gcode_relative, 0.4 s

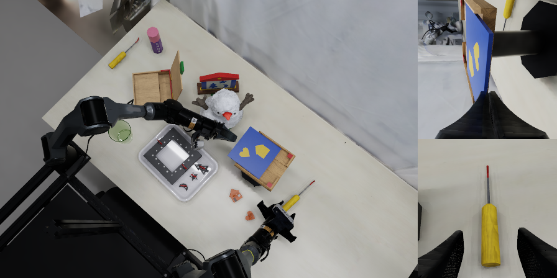R 383 -414 63, 81 -9 -58, -11 -99 -1, 50. L 431 -114 157, 36 -90 -26, -5 26 -96, 0. Camera 170 -243 1273, 18 16 -97, 67 -74 0

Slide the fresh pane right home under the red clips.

T1 G91 G1 X0.0 Y0.0 Z0.0 A0.0 B0.0 C0.0 S49.8
T2 G91 G1 X2.2 Y-6.1 Z-0.5
